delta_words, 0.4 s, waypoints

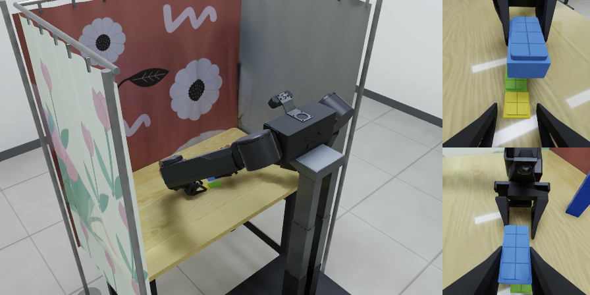R -27 1197 1527, -81 46 -36, -41 0 91, 31. L -88 1254 1507, 80 49 35, 40 -1 -92, 46. Camera 1269, 0 56 83, 100 0 0

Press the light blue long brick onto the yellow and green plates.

R left 9 down 16 tipleft 1 close 31 L left 1 down 2 away 2 tipaway 0 open 4
